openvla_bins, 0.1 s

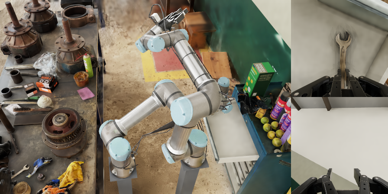R 207 -471 1437, 75 -65 10, 38 31 -87, 56. L 576 86 2019, 15 61 77, -44 -66 61, 13. Camera 2138, 0 -68 -73

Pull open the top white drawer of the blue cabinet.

128 128 128 128 128 128 162 128 129 129 128 128 128 0
